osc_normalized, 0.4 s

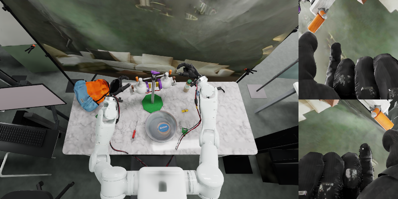R 662 -154 470, -13 99 -1, -99 -13 -1, 29, tips -27 -147 182, -20 -177 177, -14 -128 91, -2 -131 77, 6 -133 70. L 581 183 468, 31 -95 -1, 95 31 0, 29, tips -36 145 196, -18 172 193, -29 126 96, -17 127 82, -2 122 75. Camera 47 55 1313, 43 -1 -90, -1 -100 0

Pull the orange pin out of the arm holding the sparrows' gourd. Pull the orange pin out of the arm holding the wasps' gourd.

[0.002, 0.119, 0.024, 0.008, 0.006, 0.012, 0.42, 0.000, 0.000, 0.000, 0.000, 0.000, 0.000, 0.000, 0.000, 0.000, 0.000, 0.000, 0.000, 0.000, 0.000, 0.000, 0.048, -0.101, 0.013, -0.008, -0.004, 0.009, 0.40, 0.000, 0.000, 0.000, 0.000, 0.000, 0.000, 0.000, 0.000, 0.000, 0.000, 0.000, 0.000, 0.000, 0.000, 0.000]
